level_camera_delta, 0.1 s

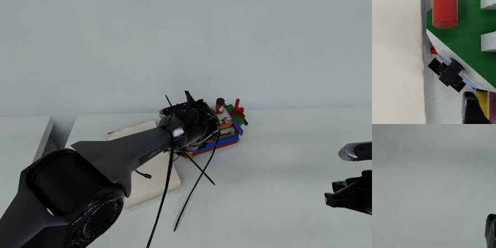R 290 421 218, -7 80 59, 99 0 12, 0. L -12 511 396, -16 89 43, 94 0 34, 26. Camera 585, -2 73 68, 100 3 0

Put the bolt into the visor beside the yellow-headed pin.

R475509533500496500500 L505497496500501500501
